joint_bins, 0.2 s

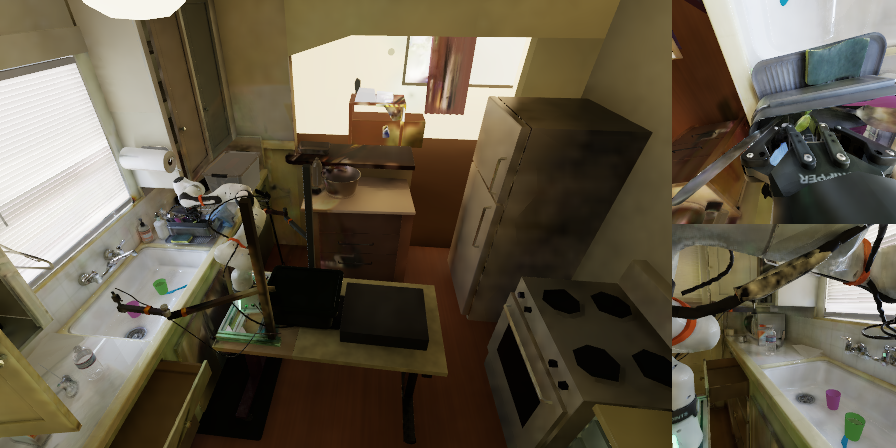R joints -104 64 91 -99 -72 94 91, 478 -449 153, -1 -14 -99, 99 -10 0, 29. Camera -690 1269 1427, 10 -81 -57, -99 -13 0

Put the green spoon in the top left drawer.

122 125 135 126 132 124 126 1
